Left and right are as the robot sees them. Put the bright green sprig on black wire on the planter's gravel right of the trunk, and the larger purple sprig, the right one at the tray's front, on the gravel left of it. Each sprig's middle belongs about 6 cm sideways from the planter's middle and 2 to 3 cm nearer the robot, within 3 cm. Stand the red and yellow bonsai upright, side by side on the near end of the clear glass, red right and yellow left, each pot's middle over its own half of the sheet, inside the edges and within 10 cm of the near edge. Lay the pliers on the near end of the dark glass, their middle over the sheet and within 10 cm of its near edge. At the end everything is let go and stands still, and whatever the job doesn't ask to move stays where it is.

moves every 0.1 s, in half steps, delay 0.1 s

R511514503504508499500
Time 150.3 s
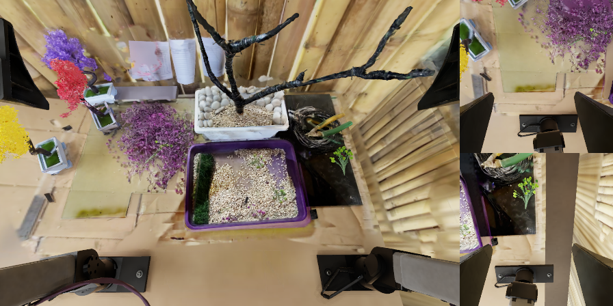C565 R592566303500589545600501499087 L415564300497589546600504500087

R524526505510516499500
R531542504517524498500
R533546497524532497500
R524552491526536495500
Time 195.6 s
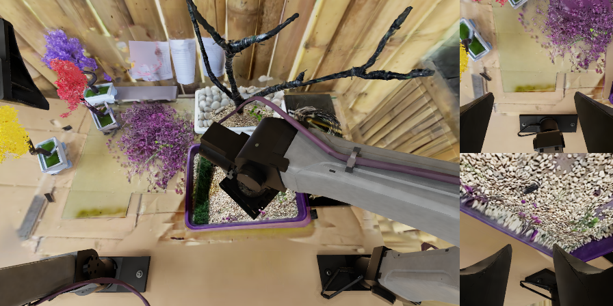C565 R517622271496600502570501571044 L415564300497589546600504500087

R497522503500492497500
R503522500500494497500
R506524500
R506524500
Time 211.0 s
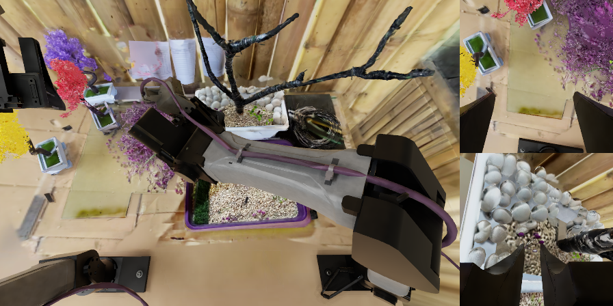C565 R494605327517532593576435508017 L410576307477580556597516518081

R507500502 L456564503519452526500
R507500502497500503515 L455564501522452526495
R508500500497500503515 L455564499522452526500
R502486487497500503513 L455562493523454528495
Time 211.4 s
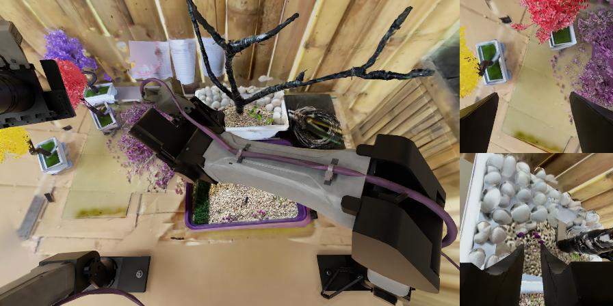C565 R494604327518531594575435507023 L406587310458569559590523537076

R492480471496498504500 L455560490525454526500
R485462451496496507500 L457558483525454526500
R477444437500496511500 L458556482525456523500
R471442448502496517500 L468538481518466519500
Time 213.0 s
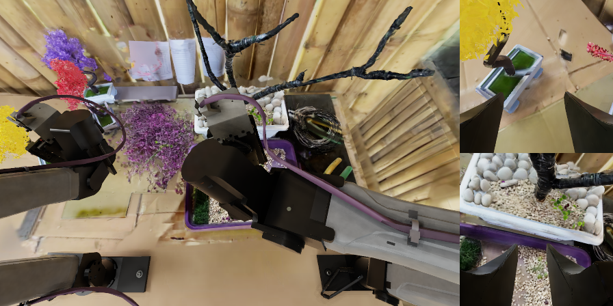C565 R508594303488534593595477521030 L387616309408517535537507593065

R520480481498492530500 L481520474501484504500
R516482485498492527500 L484518474498486504500
R515484486499492525500 L485514478500488503500
R510486488498494521500 L488514478497490503500
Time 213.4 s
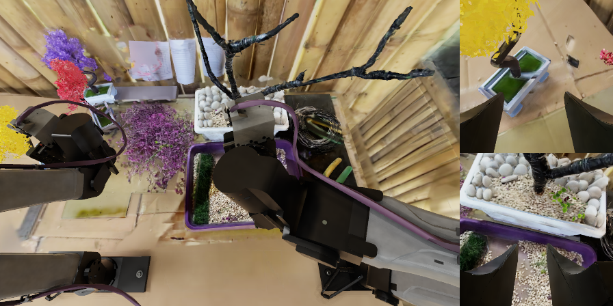C565 R510593301482533593596487523030 L385618308406514531532504595065

R510486488499494520500 L489514480497490503500
R510486488499494520500 L489514480497490503500
R512486489499496517500 L491512481497492503500
R509484492499496517500 L492510483497492503500
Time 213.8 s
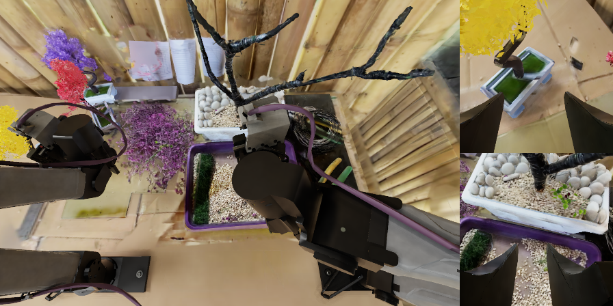C565 R512593300478532592596493526030 L384618307405513529530503595065

R507486493499496517500 L493510484496494501500
R506488495500496514500 L495510483496494501500
R503486494500498511500 L493508484496494501500
R502486496500498508500 L493510484496494501500
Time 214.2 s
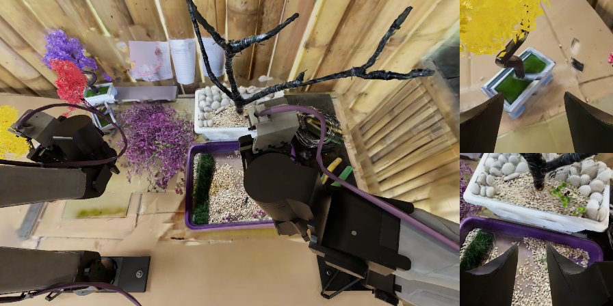C565 R513593299476532592596497526030 L384618307405513529529502596065

R502486496500498508500 L493510484496496501500
R502486496500498508500 L496510484496496501500
R502486496500498508500 L496510484494496503500
R502486496500498508500 L496510487496496501500
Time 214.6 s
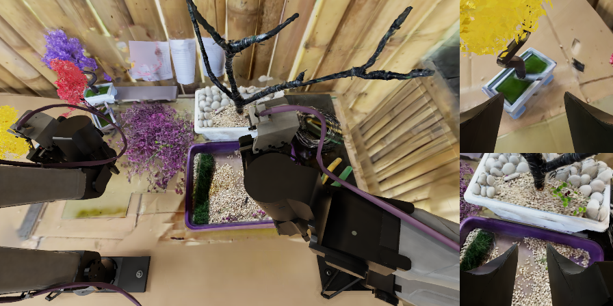C565 R513593299476532592596497526030 L384618307405513528529501596065

R502486496500498508500 L495510486493496501500
R502486496500498508500 L496510484493496501500
R503490497500498506500 L496510484493496501500
R501496499 L495510486493496501500
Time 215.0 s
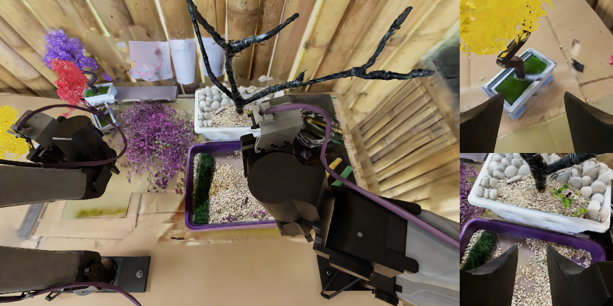C565 R513591299474531592596500527030 L384618307405512528529501596065

L496510487493496501500
L496508487493496501500
L496508487493496501500
L496508487496496501500
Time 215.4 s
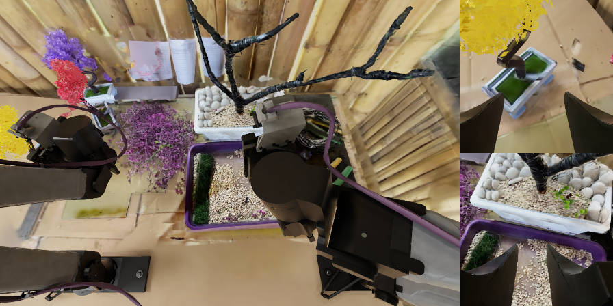C565 R513590299474531591596501527030 L384619307405513528529502596065

R503502500 L496506487496496501500
L496506487496496501500
L496506487496496501500
L496506487496496501500
L496506487496496501500
L496506487496496501500
L496506487496496501500
L497506491
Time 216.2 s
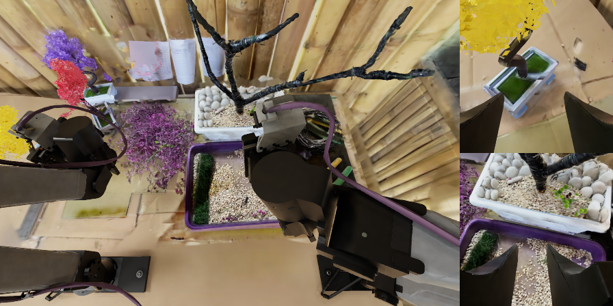C565 R513591299474531591596500528030 L384619306405513527528503596065

L497504494
L499504496
L499504496
L480506499493494501500
L462508503490490501500
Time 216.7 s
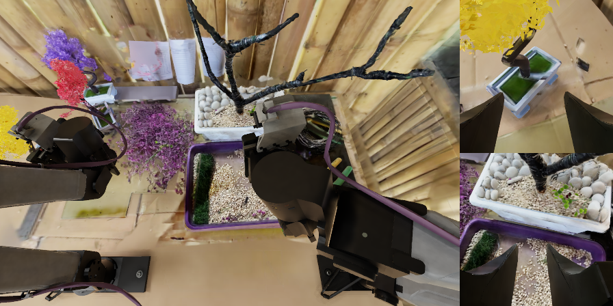C565 R513591299474531591596500528030 L383619305404513526527503596065

L450508508489488502500
L454498521491492503500
L461496526491496503500
L471496525494498503500
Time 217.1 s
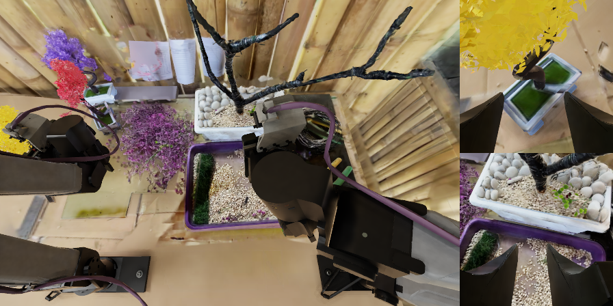C565 R513591299474531591596500528030 L375622304402513516518511598065

L475496523496500501500
L479494522
L481492523499500501500
L481494523
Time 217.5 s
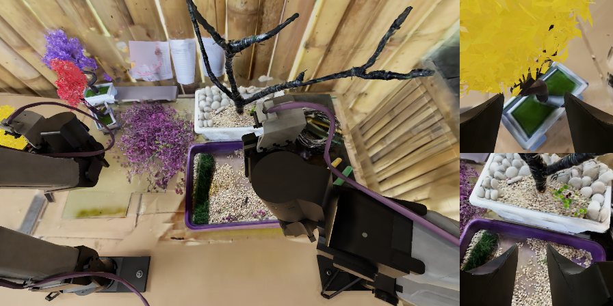C565 R513591299474531591596500528030 L372622304402513513515514598065

L485494522500502500500
L485494522500500500500
L485494522500500500500
L489496521
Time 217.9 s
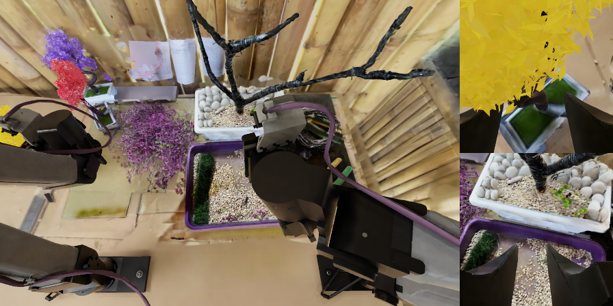C565 R513591299474531591596500528030 L369622305401513511513515598065

L494498517
L497496517
L497496517
L497496517
L498496518
L498496518
L498496518
L498496518
L498496518
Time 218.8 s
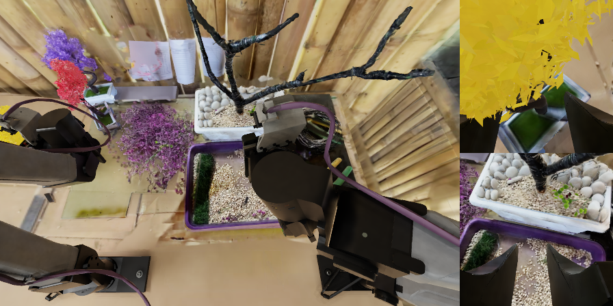C565 R513591299474531591596500528030 L368622305401513511513516598065

L498496513
L498498507
L498500504
hold
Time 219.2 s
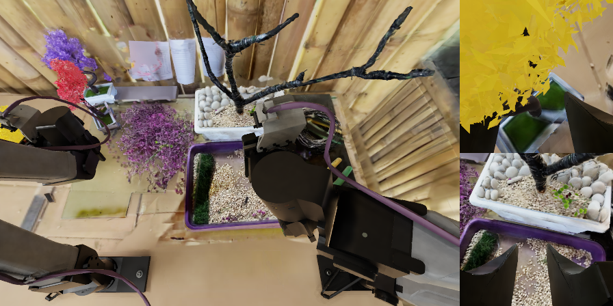C565 R513591299474531591596500528030 L368622307402513512514515598065

hold
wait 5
L500498500500500500460
L500500500500500500460
L500500500500500500460
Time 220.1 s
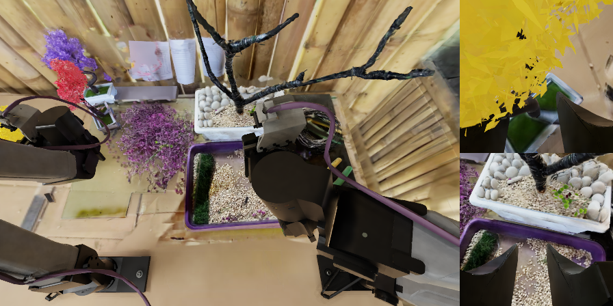C565 R513591299474531591596500528030 L368622307402513512514515598036

L500500500500500500475
L503500503500502500484
L504500504500502500486
L503500503500502500486
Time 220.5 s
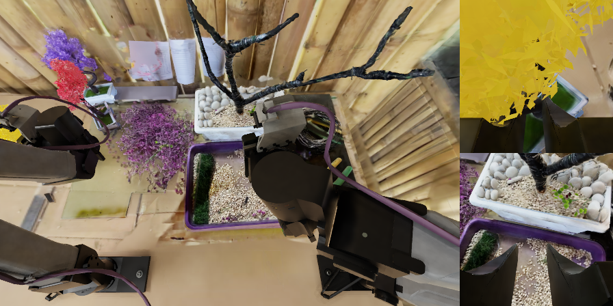C565 R513591299474531591596500528030 L368621306401512511513516598015

L503500503500502500486
L503500503
L503500503
L503500503
hold
L501476501
L501454501
L507416496
L513384491507500502490
L530378483518502505490
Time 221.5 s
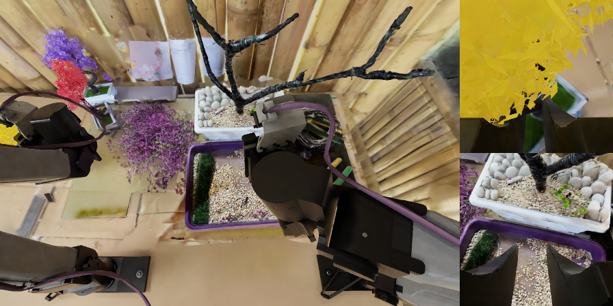C565 R513591299474531591596500528030 L369617304402517512516526595015

L549390476524504505490
L561418462520504503490
L541450462516498502490
L541464450516498502490
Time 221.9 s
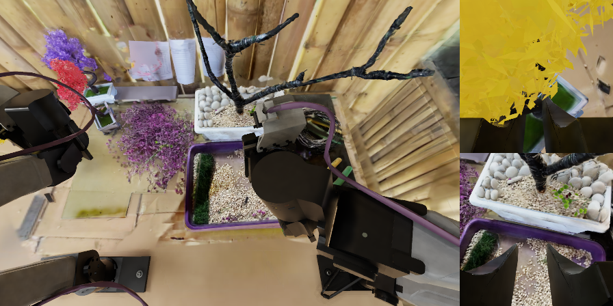C565 R513591299474531591596500528030 L376604303403516520523522595015

L547472439511500503490
L556470434514502503490
L555466432517506503490
L553472428517508501490
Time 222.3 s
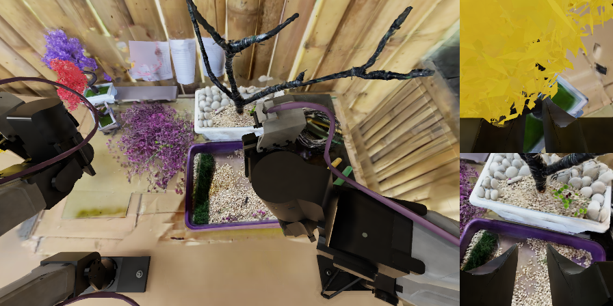C565 R513591299474531591596500528030 L385601296405517527530523593015

L536480442517504501490
L529488449520504498490
L527498450513508496490
L518500458513506496490
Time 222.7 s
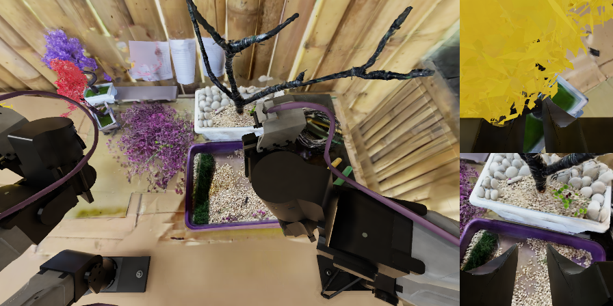C565 R513591299474531591596500528030 L393599288409519537540522589015

L511508473519502496490
L505522479513500496490
L504532477506500497490
L502522482506498497490
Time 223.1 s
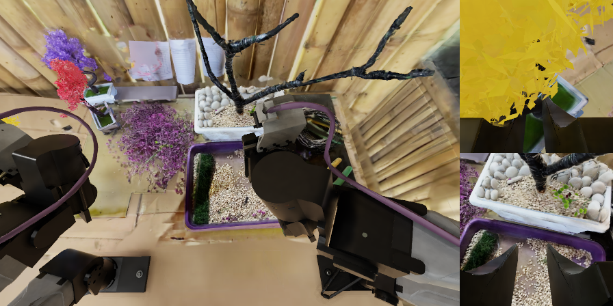C565 R513591299474531591596500528030 L396602285412520542546519587015

L500516486508498500490
L498514489508496500490
L495514489507494502490
L496512490508494503490
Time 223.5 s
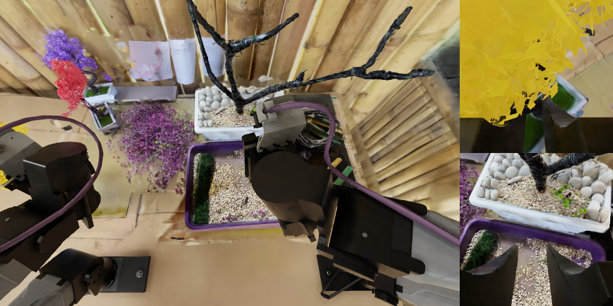C565 R513591299474531591596500528030 L397605284413522544548518586015

L496512490508494503490
L495514489506492503490
L493506487506492503490
L493500490508492503490
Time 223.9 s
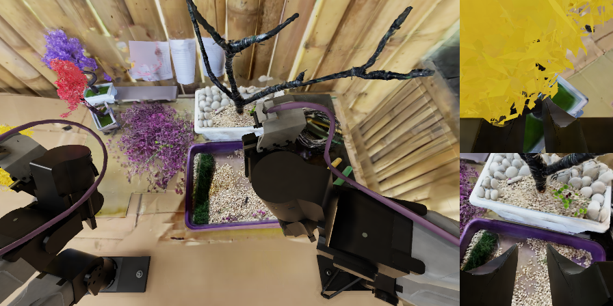C565 R513591299474531591596500528030 L397608284413522544548519586015

L493498490508492503490
L493496490508492503490
L493496487507492504490
L493496487508492503490
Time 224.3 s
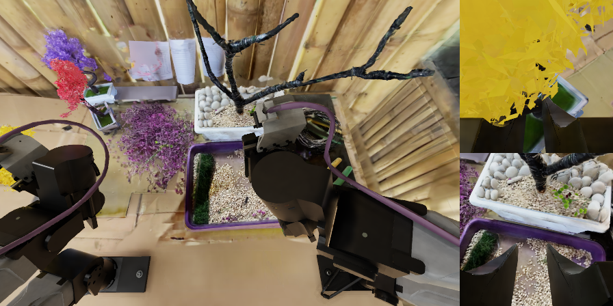C565 R513591299474531591596500528030 L397608284413522544548518586015

L493496487508492503490
L493496487507492504490
L493496487507494504490
L493496487507494504490
L493496487507492504490
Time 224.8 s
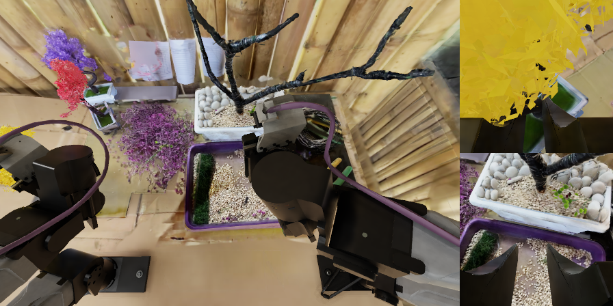C565 R513591299474531591596500528030 L397608284413522544548517586015

L492494488507492504490
L492494488507492504490
L492494488507494504490
L493494487507492504490
L492496486504492504490
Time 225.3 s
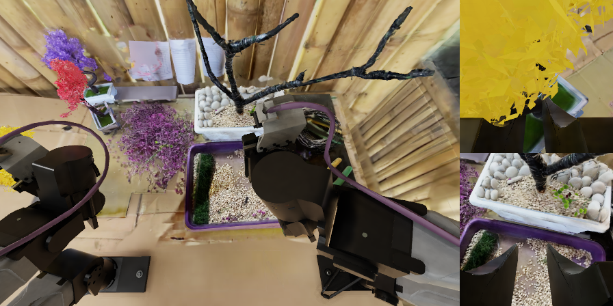C565 R513591299474531591596500528030 L397608284413522544548516586015

L492494486504492504490
L492494488504492504490
L492494488507492504490
L492492488507492504490
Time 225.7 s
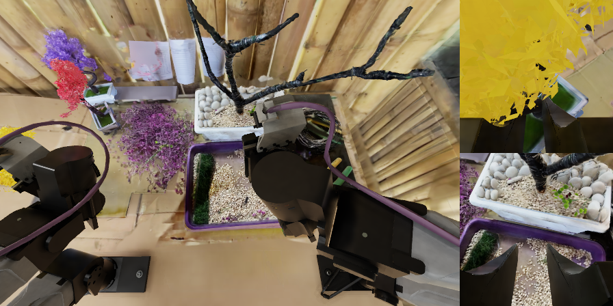C565 R513591299474531591596500528030 L397609284413522544548517586015

L492492488507492504490
L492492488507492504490
L492492488507492504490
L492492488507492504490
L492492488507492504490
L493498487507492504490
L493506487506494503490
L495510491506496503490
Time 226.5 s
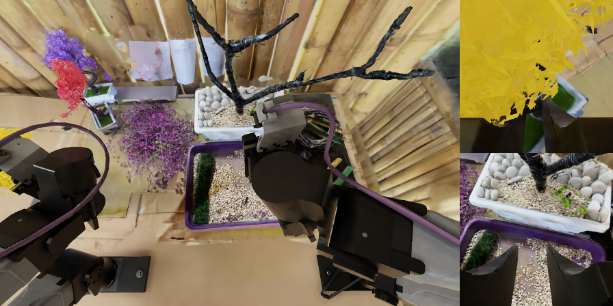C565 R513591299474531591596500528030 L396609283412520542546517587015

L497512494504496502490
L496514493
L497514494
L497518494500496503490
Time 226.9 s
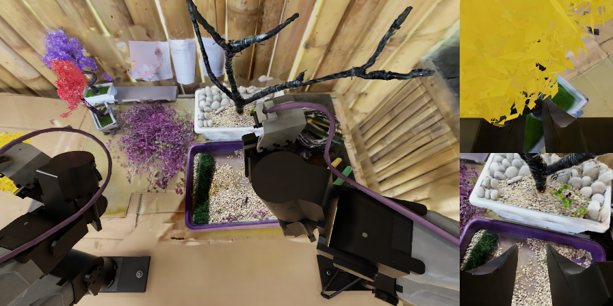C565 R513591299474531591596500528030 L396610283411519542545514588015

L497518494
L497518494501496504490
L497516494
L497516494
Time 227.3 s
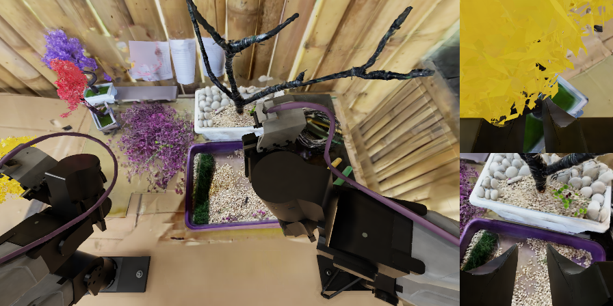C565 R513591299474531591596500528030 L396613283411518541544514589015

L499516493
L500518494
L499518496
L499516496
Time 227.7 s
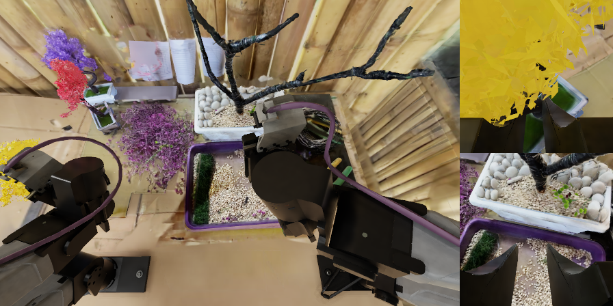C565 R513591299474531591596500528030 L396616282410517541543514589015

L499516496
L499518496
L499518496
L499518496
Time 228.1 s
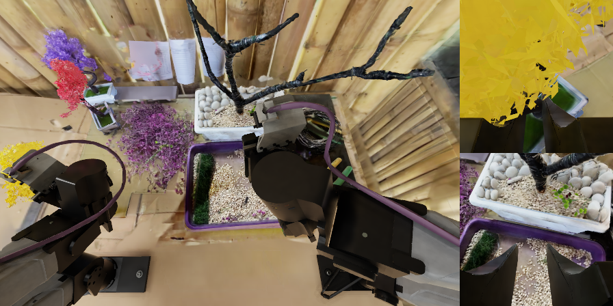C565 R513591299474531591596500528030 L396618282410517541543514589015

L499518496
L499516496
L497518494
L499520496
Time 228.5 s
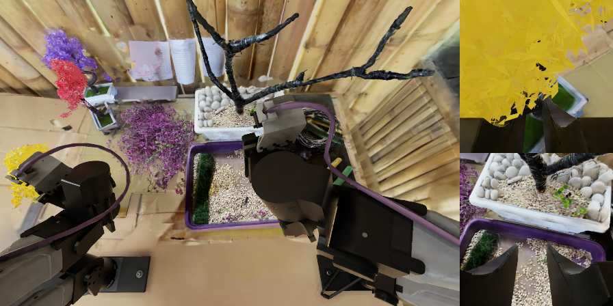C565 R513591299474531591596500528030 L396620282410517541543514589015

L499518493
L499522493
L499528493493502498490
L500532492492502500490
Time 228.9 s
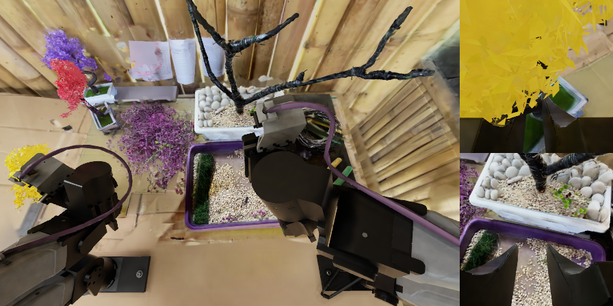C565 R513591299474531591596500528030 L395621283409515540541512590015

L500538492490504498490
L500500500500500500490
L500500500500500500490
L501504501
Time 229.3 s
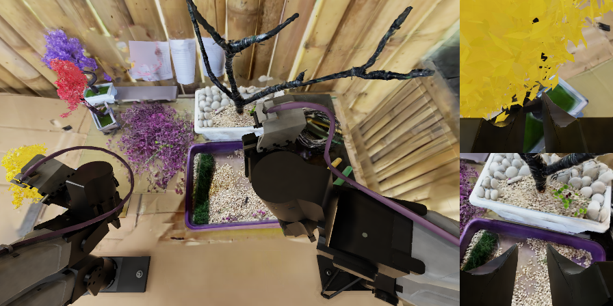C565 R513591299474531591596500528030 L395621282408513537539510592015

L501504501
L501504501
L501504501
L501500501497502500520
L501496501497502500520
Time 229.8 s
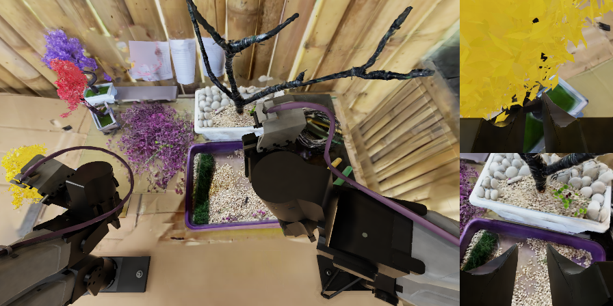C565 R513591299474531591596500528030 L395621282408513537539510592016

L501496501497502500532
L503496503496502498517
L519496496493508493509
L536490494498516483500
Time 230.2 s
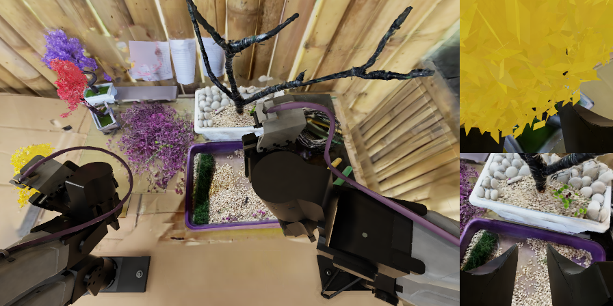C565 R513591299474531591596500528030 L395621280408514537539517591050

L562478496515522467500
L579478497523524454500
L565486511534512454500
L565488513538506447500
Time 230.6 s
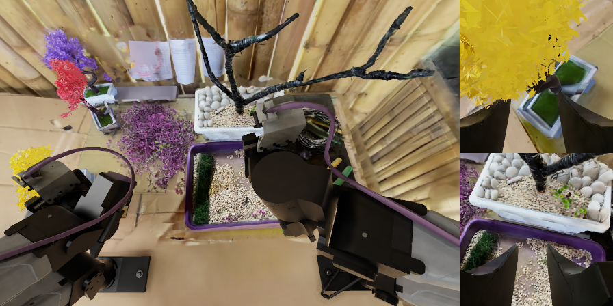C565 R513591299474531591596500528030 L402618275415524546552527581050

L564486498523508454500
L567478492514508457500
L567472495516502455500
L576464511511496459500
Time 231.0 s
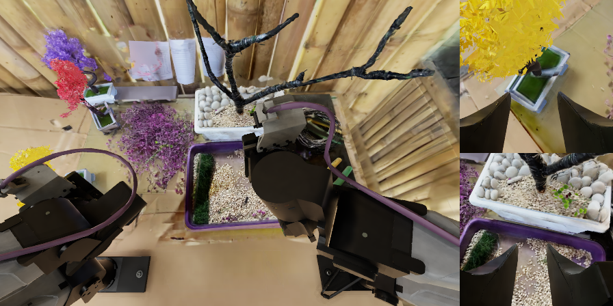C565 R513591299474531591596500528030 L411612273424534556563514577050

L584458525505492462500
L566478550504488475500
L540500564500486486500
L515510554494488497500
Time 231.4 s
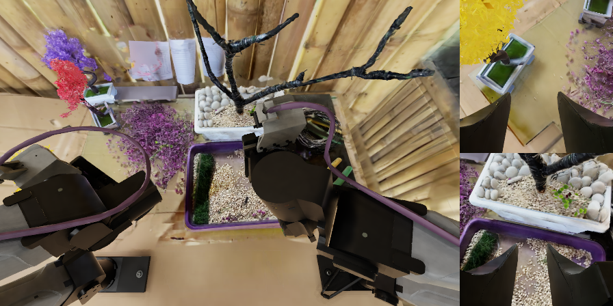C565 R513591299474531591596500528030 L422607280428541556562501579050

L500510555487492509506
L495512565488494511506
L493508554487496512500
L487508553485498517500
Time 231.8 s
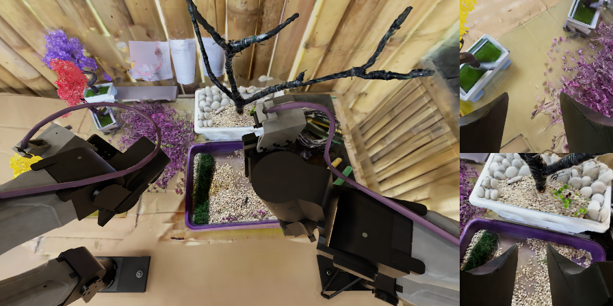C565 R513591299474531591596500528030 L424610292425541551556498583055

L485510566490498515500
L485508555490498515500
L481510553485498517500
L481512564490498515500
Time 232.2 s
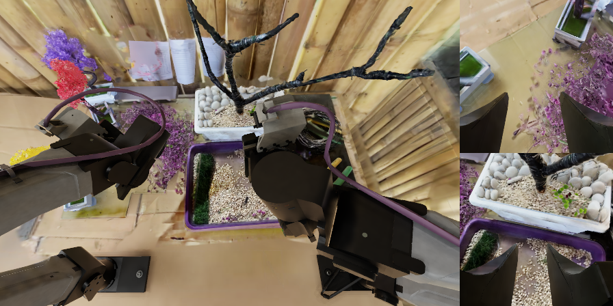C565 R513591299474531591596500528030 L423613302422538549553500585055

L483510557490498512500
L480514555487498515500
L479516566490498512500
L481516559490498512500
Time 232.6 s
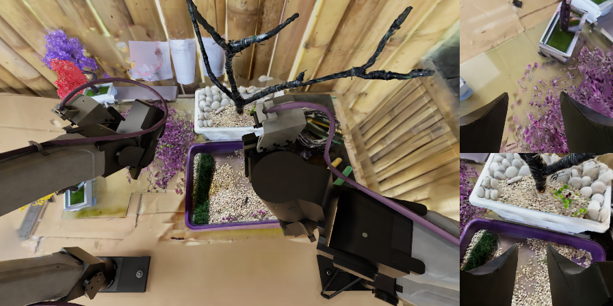C565 R513591299474531591596500528030 L420615314419534548551500586055

L477518554487500512500
L478516556491500511500
L480514549490500510500
L483516540487500509505
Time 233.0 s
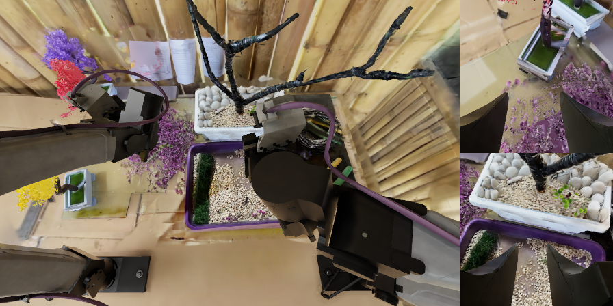C565 R513591299474531591596500528030 L417618325417530547549501587055

L486514538490500507505
L486512535493500507500
L489512527491500505500
L491510522491502505500
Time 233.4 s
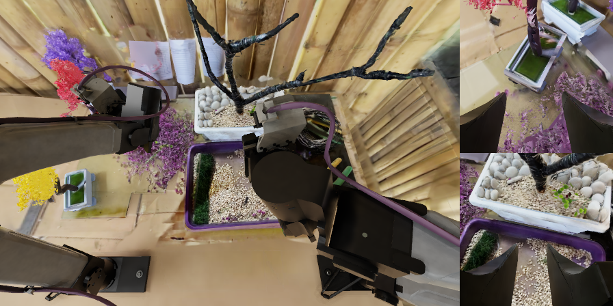C565 R513591299474531591596500528030 L416619329416529546549502587060

L491510522494502503500
L491510522494500503500
L491512520493500504500
L494512522
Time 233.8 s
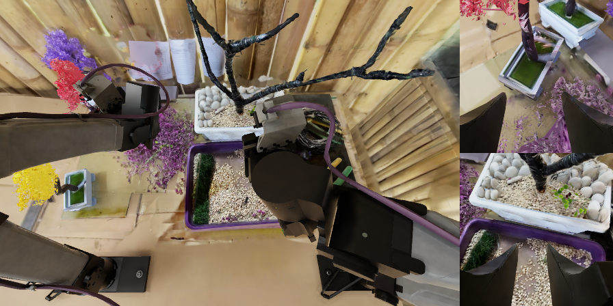C565 R513591299474531591596500528030 L414620333416527546549503587060

L494510520
L492508515
L495506513
L497506508
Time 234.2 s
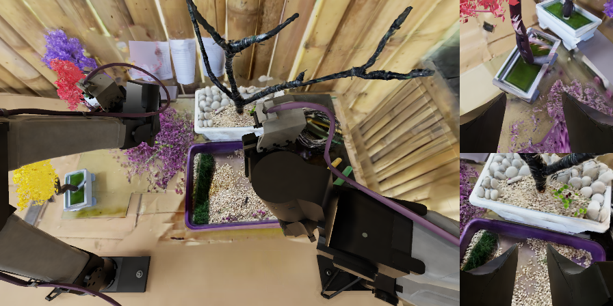C565 R513591299474531591596500528030 L414621334415527546549504587060

L498506510
L497508508
L497506508
L497508508
L498508507
L498508507
L497508508
L497508508
L498508507
L498508507
L497508508
L497508508
L497508508
L498508507
L498508507
L498506507
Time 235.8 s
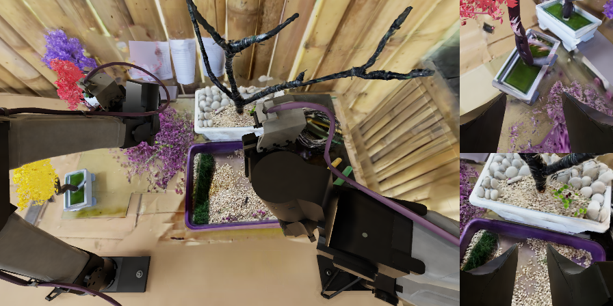C565 R513591299474531591596500528030 L414621334415526546549505587060

L498506507
L500506506
L500506506
L500506506
L500506506
L500506506
L484506512496498501500
L468508519496494504500
L453510520493492507500
L451510518490492510500
